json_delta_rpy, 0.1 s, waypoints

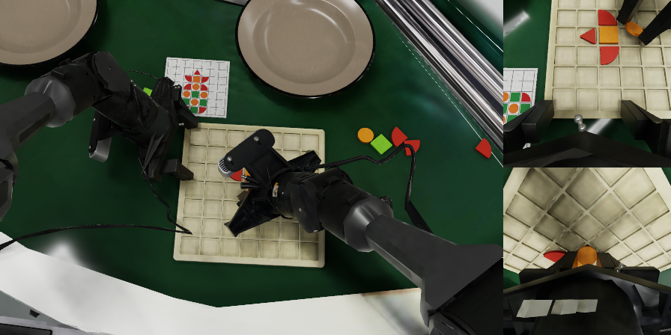R 289 -16 25, 29 32 -90, -75 66 -1, 24. L 343 99 22, 4 -50 -86, -100 -9 0, 76. Camera -7 -1 865, 37 0 -93, 12 -99 5

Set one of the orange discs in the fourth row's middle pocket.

{"right": {"position": {"x": 4.1, "y": 0.1, "z": -7.1}, "rotation": {"roll": -0.5, "pitch": -0.4, "yaw": -0.1}, "grip": 0.13}, "left": {"position": {"x": -6.8, "y": 2.6, "z": -16.0}, "rotation": {"roll": 0.7, "pitch": 2.3, "yaw": 0.5}}}
